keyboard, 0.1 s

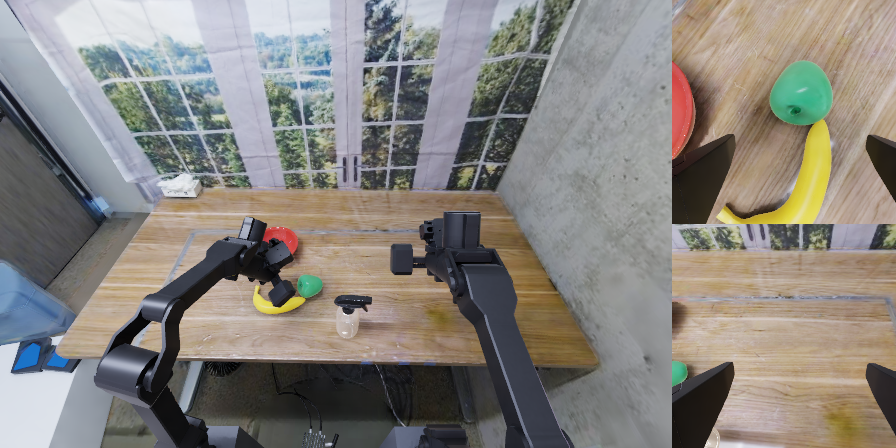R 206 507 413, -1 64 77, 100 0 1, 86. L -139 677 459, 43 84 32, 52 5 -85, 86. Camera 797, 0 71 71, 100 0 0

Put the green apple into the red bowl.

L> d6 f8 w2 e1
